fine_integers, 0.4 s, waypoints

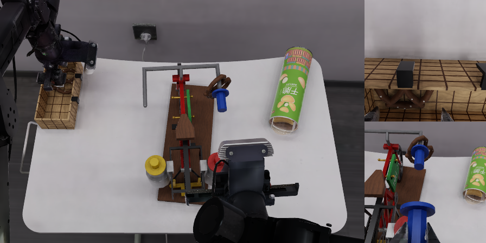R 220 -88 236, 87 6 -50, 7 -100 0, 17. L 499 290 62, 0 -1 -100, -100 0 0, 54. Camera 2 0 866, 42 0 -91, 0 -100 0
21955,-8850,23642,-26850,-906,-15586,1668,49945,29005,6225,22137,-22148,70,5439

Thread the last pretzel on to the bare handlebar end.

21950,-8864,23639,-26850,-907,-15586,0,49825,29184,1685,22222,-22202,-72,5494
